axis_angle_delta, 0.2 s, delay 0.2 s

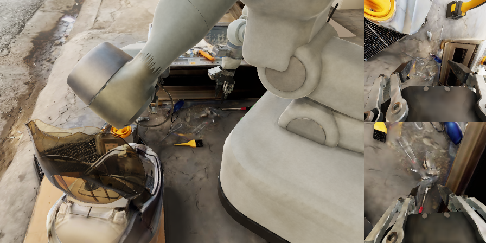R 247 -176 78, 13 12 -98, 85 -52 5, 46. L 369 103 170, 31 -39 -86, 54 -68 50, 89. Camera -210 729 795, 45 -62 -65, -81 -58 0

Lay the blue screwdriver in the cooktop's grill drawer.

right position: 8.6 6.4 0.3; rotation: -0.22 -0.12 0.97 16.7; gripper: 4.7
left position: 0.0 0.0 0.0; gripper: 9.0
